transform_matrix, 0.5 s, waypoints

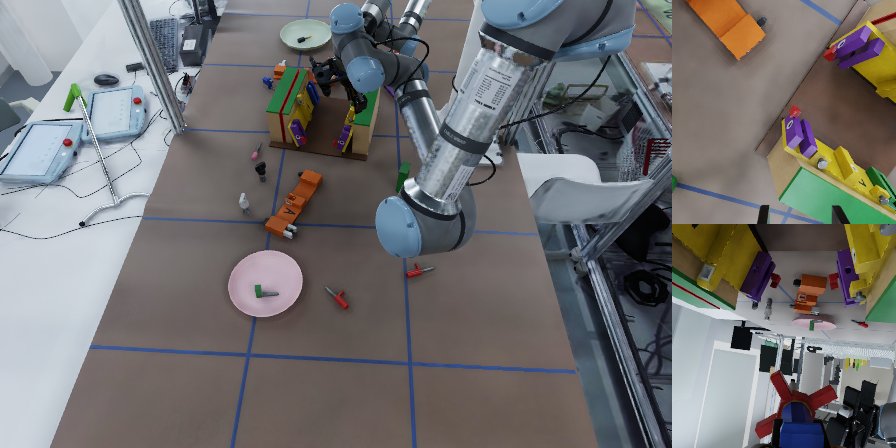R 400 -72 266, 39 90 -18, -92 38 -11, 26. L 365 121 240, -9 -26 -96, 43 -88 20, 50. Camera 377 1112 1026, 3 -58 -82, -100 -4 0
right matrix: 0.026 -0.919 0.394 0.400 -0.208 0.381 0.901 -0.072 -0.978 -0.106 -0.181 0.266; gripper: 0.026
left matrix: 0.900 0.427 -0.089 0.365 0.392 -0.881 -0.265 0.121 -0.191 0.203 -0.960 0.240; gripper: 0.050

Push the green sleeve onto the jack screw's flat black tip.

right matrix: 0.026 -0.919 0.394 0.400 -0.209 0.380 0.901 -0.072 -0.978 -0.106 -0.182 0.266; gripper: 0.000
left matrix: 0.916 -0.054 -0.397 0.291 -0.024 -0.997 0.080 0.200 -0.400 -0.063 -0.914 0.151
